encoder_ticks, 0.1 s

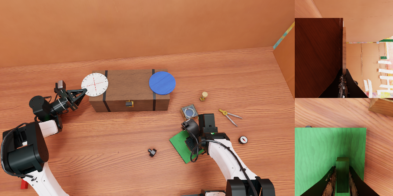R joints -3 82 35 -30 -8 -31, 249 -244 27, 24 12 -96, 47 -88 0, 16. L joints 15 130 64 64 74 -88, 489 216 139, 52 -86 0, 0 0 100, 4. Camera 62 -36 909, 43 -3 -90, -9 -100 -1
2008,2979,2442,1705,1958,1692,16,2219,3522,2774,2776,2895,1045,4

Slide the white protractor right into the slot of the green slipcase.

2000,2912,2500,1588,1953,1685,0,2218,3475,2771,2755,2893,1033,0
